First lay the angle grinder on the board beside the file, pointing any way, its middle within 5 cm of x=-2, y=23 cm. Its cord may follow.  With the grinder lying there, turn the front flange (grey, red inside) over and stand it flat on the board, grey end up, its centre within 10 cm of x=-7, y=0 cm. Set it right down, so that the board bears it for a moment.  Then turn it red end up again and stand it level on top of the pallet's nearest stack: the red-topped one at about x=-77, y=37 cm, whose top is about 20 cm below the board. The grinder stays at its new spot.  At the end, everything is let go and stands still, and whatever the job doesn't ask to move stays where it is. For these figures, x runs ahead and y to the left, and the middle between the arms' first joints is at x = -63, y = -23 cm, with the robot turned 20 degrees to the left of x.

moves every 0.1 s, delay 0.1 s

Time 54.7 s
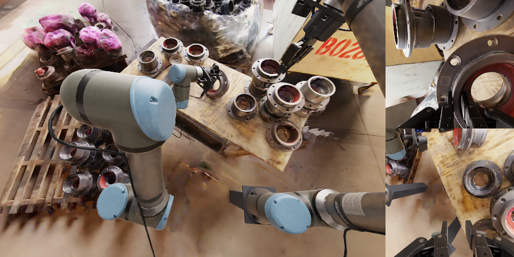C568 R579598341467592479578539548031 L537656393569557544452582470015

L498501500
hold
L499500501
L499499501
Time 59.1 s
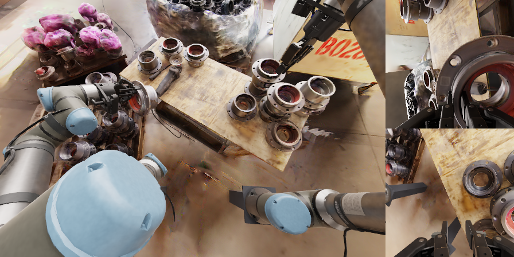C568 R579598341467592479578539548031 L433633354560558555458582460014

L481496496501498500490
L489495499
L492495500
L496496501
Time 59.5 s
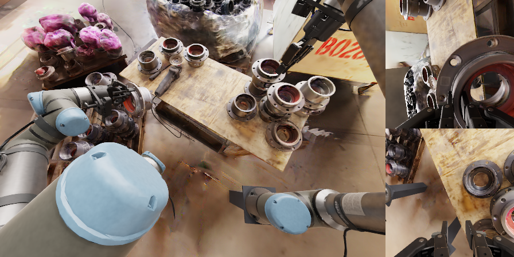C568 R579598341467592479578539548031 L427633352559558556459582460014

L497496502
L499496502
L499496502
L499497502
L499497502
L499497502
L499497502
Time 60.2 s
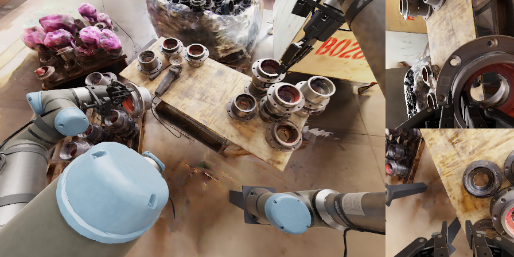C568 R579598341467592479578539548031 L427633352559558556459582460014

L499497502
L497496501
L496495501
L490495499501499500490
L486495498
L478497494502497500490
L473498492501497500490
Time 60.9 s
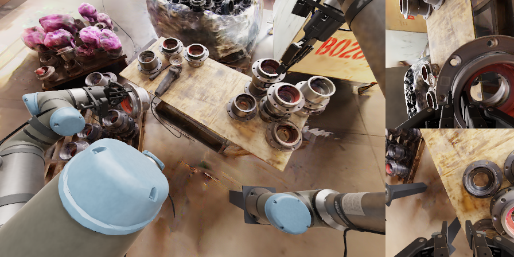C568 R579598341467592479578539548031 L423633351559557557459582459014

L465499489501496500490
L461500487501496500490
L455501484501496501490
L454502482501496500490
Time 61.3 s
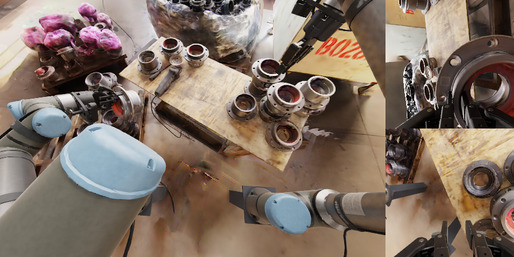C568 R579598341467592479578539548031 L410634345556557560462582458014

L452503480501496500490
L451504479501495500490
L449505478500495501490
L449506477500495500490
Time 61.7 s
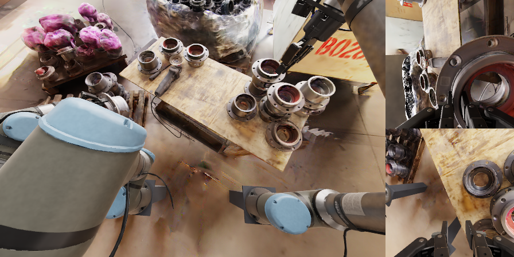C568 R579598341467592479578539548031 L392636337552557563464582456014

L450508475500495500490
L450509473501496500490
L451510471501496500490
L451511470501497500490
